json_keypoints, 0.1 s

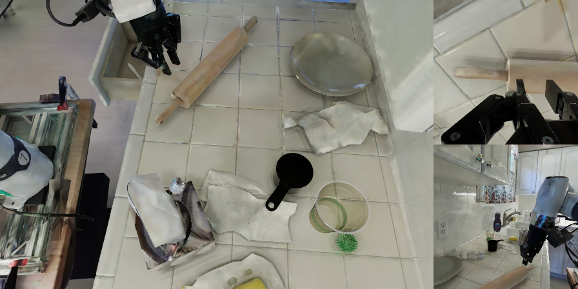R 430 147 110, 21 -11 -97, 58 82 4, 31. Camera 508 -305 595, 3 45 -89, 100 -6 0
{"arm": {"points": [404.7, 160.0, 226.5, 415.1, 126.6, 109.0, 444.5, 168.0, 110.8]}}

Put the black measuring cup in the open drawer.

{"arm": {"points": [438.8, 137.8, 225.1, 452.7, 102.4, 108.4, 479.2, 145.8, 109.5]}}
